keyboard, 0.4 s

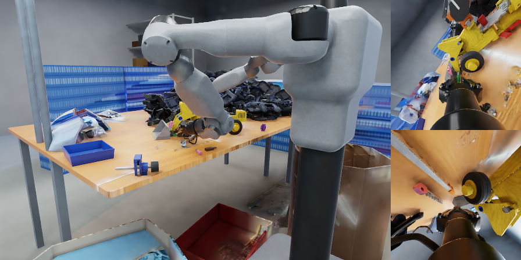R -153 251 1217, -70 48 -52, 40 -33 -85, 0. L -91 271 1088, -59 32 74, 63 76 17, 13. Camera 295, 0 23 97, 100 0 0

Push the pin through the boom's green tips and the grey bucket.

R> d1 s3 L> a4 r5 w13 x13
